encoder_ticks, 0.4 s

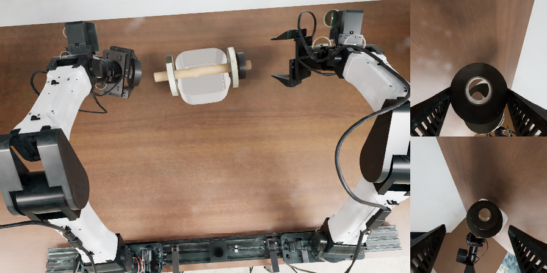R joints -6 116 82 -24 -46 80, 492 -183 127, 45 66 -59, -77 -4 -64, 92. L joints 3 115 86 -33 20 -74, 488 213 106, 46 -33 -83, 81 -23 54, 76. Camera 60 30 791, 31 -1 -95, -7 -100 -1
1977,3370,2986,1779,1530,2953,92,2078,3351,3026,1671,2275,1212,76

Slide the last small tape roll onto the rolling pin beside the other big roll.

1977,3370,2986,1779,1530,2953,93,2068,3349,3013,1689,2293,1211,35
